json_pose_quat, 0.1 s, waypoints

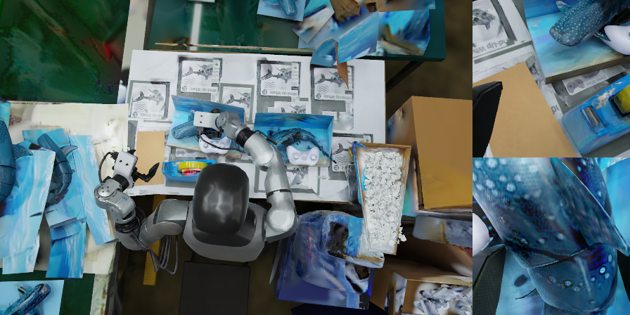R 330 108 49, 15 48 -86, 99 -4 16, 65. L 155 274 197, 74 -33 -58, -39 -92 2, 82. Camera 15 -24 1111, 19 2 -98, 11 -99 0
{"right": {"position": [0.330, 0.108, 0.049], "rotation": [0.119, -0.681, -0.684, -0.233], "gripper": 0.065}, "left": {"position": [0.155, 0.274, 0.197], "rotation": [0.100, 0.873, -0.169, 0.446], "gripper": 0.082}}

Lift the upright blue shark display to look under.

{"right": {"position": [0.333, 0.104, 0.046], "rotation": [0.111, -0.676, -0.692, -0.229], "gripper": 0.009}}
